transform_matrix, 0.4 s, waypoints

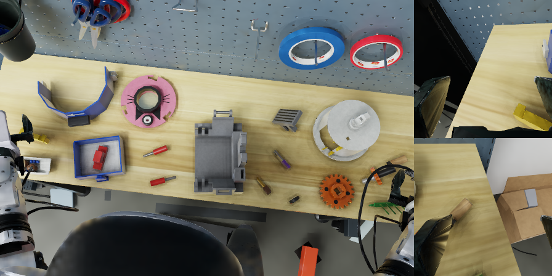R 252 -435 78, 75 -33 -57, -26 -94 21, 82. L 251 421 93, 73 48 -48, 36 -87 -33, 82. Camera 105 -19 811, 23 3 -97, 14 -99 0
right matrix: 0.610 -0.261 0.748 0.252 0.006 -0.943 -0.334 -0.435 0.792 0.208 -0.573 0.078; gripper: 0.082
left matrix: 0.578 0.355 0.735 0.251 -0.076 -0.873 0.482 0.421 0.813 -0.334 -0.478 0.093; gripper: 0.082

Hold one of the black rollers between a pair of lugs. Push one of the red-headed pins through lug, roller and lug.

right matrix: 0.704 -0.021 0.710 0.237 0.143 -0.975 -0.171 -0.381 0.695 0.222 -0.684 0.071
left matrix: 0.624 0.118 0.773 0.239 -0.195 -0.934 0.301 0.371 0.757 -0.339 -0.559 0.094
